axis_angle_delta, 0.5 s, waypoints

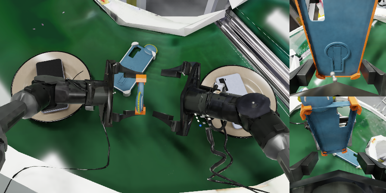R 327 -10 195, 29 80 -52, 90 -5 43, 83. L 339 54 147, 27 -91 -31, -90 -12 -43, 79. Camera 11 8 871, 41 3 -91, 14 -99 3

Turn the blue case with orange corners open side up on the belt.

right position: -1.0 1.7 -0.8; rotation: -0.35 0.42 -0.84 1.9
left position: 0.0 0.0 0.0; rotation: -0.08 0.99 0.07 0.2; gripper: 6.7
